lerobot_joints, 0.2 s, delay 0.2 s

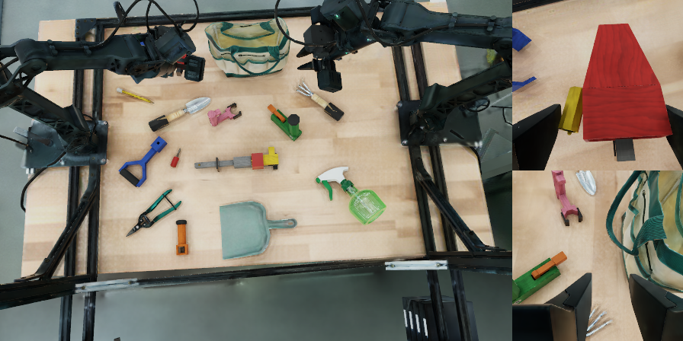R joints -25 75 54 -29 -13 -24, 120 -123 174, 7 66 -74, 99 2 11, 26. L joints 26 86 47 -28 -23 -43, 192 197 78, 50 -16 -85, -28 -96 1, 68. Camera -319 11 986, 22 -1 -98, -6 -100 -1
{"right_j1.pos": -25.2, "right_j2.pos": 75.2, "right_j3.pos": 54.4, "right_j4.pos": -29.1, "right_j5.pos": -13.1, "right_j6.pos": -24.0, "right_grip.pos": 33, "left_j1.pos": 25.9, "left_j2.pos": 86.2, "left_j3.pos": 47.1, "left_j4.pos": -28.2, "left_j5.pos": -22.8, "left_j6.pos": -43.4, "left_grip.pos": 85}

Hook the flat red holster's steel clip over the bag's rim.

{"right_j1.pos": -25.2, "right_j2.pos": 75.1, "right_j3.pos": 54.4, "right_j4.pos": -29.1, "right_j5.pos": -13.1, "right_j6.pos": -24.0, "right_grip.pos": 33, "left_j1.pos": 25.9, "left_j2.pos": 85.1, "left_j3.pos": 48.7, "left_j4.pos": -30.8, "left_j5.pos": -22.9, "left_j6.pos": -43.4, "left_grip.pos": 35}
